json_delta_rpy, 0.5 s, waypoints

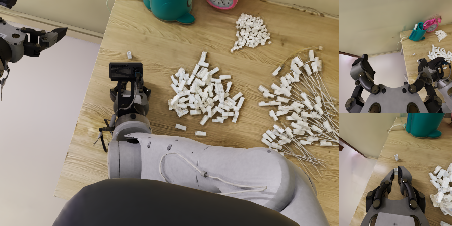R 425 169 40, 80 31 -51, 29 -95 -13, 7. L 435 336 273, 80 -10 -59, -14 -99 -2, 121. Camera 188 11 1041, 17 4 -98, 25 -97 0

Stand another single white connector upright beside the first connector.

{"right": {"position": {"x": 23.2, "y": 4.8, "z": -7.9}, "rotation": {"roll": -3.8, "pitch": -7.0, "yaw": 6.6}, "grip": 0.00}, "left": {"rotation": {"roll": 0.0, "pitch": 0.0, "yaw": -0.1}}}
